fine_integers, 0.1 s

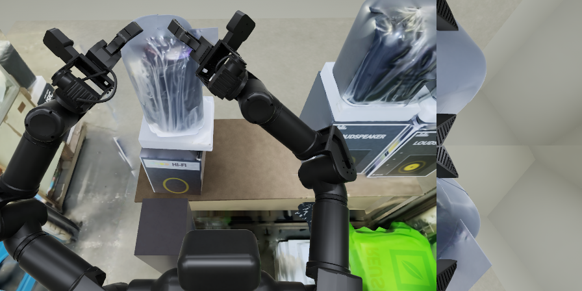R 659 86 793, 87 48 -14, 24 -64 -73, 108. L 641 233 790, 92 -31 -22, -6 -69 73, 108. Camera -11 -11 1258, 53 1 -85, 0 -100 -1
65892,8570,79335,-18809,3054,-13006,10780,64106,23348,78962,19615,5153,13571,10780

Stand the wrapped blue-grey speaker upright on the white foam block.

63761,11450,79538,-18601,2174,-12721,10780,62794,19685,79295,19380,4174,13347,10776
